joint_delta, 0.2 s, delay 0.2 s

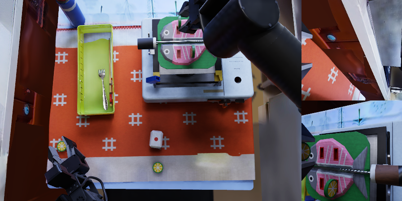R joints -56 -20 57 -82 -161 -46 -78, 554 -62 232, 10 33 -94, -99 -2 -11, 33. L joints 20 36 -52 -90 33 -41 77, 238 313 41, 72 58 -37, 63 -78 1, 42. Camera 230 11 843, 19 2 -98, 1 -100 -2

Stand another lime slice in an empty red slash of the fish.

R510506503519500515518467 L526483536500492511483501
